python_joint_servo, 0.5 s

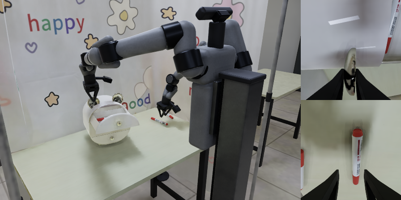R joints -62 25 -93 -55 -70 -33 -16, 478 -198 58, 21 2 -98, -9 100 0, 35. L joints -66 45 -62 -71 -6 -3 -76, 531 253 257, -1 -8 -100, -95 30 -1, 16. Camera -587 808 694, 72 -61 -34, -64 -76 0
right.servo_j([-1.088, 0.436, -1.619, -0.958, -1.219, -0.570, -0.278])
right.gripper.move(0.035)
left.servo_j([-1.159, 0.777, -1.074, -1.236, -0.105, -0.055, -1.329])
left.gripper.move(0.016)

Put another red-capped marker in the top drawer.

right.servo_j([-1.010, 0.363, -1.589, -0.843, -1.290, -0.566, -0.230])
left.servo_j([-1.158, 0.773, -1.073, -1.232, -0.101, -0.057, -1.341])
left.gripper.move(0.004)
